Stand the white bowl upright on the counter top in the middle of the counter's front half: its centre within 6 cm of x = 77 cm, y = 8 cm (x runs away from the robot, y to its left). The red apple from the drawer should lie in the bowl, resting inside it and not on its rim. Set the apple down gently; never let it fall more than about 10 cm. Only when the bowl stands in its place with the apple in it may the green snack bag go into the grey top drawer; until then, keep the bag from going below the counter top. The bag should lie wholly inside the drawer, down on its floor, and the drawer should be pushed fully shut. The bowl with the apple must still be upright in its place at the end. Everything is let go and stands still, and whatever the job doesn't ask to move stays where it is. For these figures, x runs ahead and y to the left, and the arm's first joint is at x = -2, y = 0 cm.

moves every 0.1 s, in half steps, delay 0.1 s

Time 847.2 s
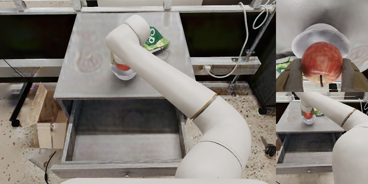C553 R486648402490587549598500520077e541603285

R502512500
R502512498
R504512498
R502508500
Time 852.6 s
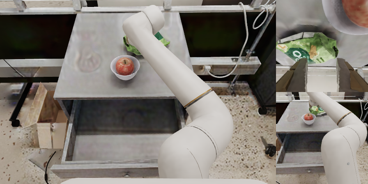C553 R498645429492579561599501512056e536614298

R502532506
R499560510
R499558508
R500532504
R500516502
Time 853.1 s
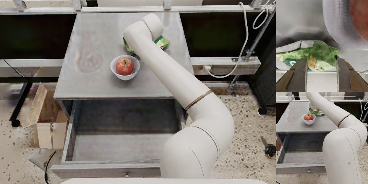C553 R499653431492579561599500512056e537615299

R498514502
R498514502
R498508502
R498504500
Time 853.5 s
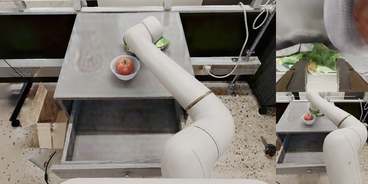C553 R499655431492579561599500512056e538616299

R498502500500500500460
R498502500500500500460
R498500500500500500460
R498500500500500500475
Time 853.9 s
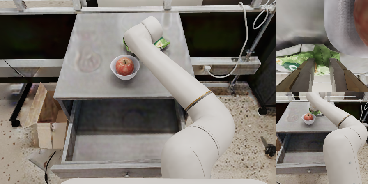C553 R499656431492579561599500512024e538616299

R498500500500500500478
R498500500500500500478
R498500500500500500478
R498478500
R498456500
R519426487
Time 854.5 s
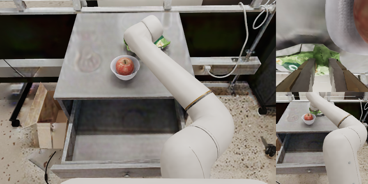C553 R499653431493579561599500512023e538616299

R540408475
R533430483
R516470495
hold
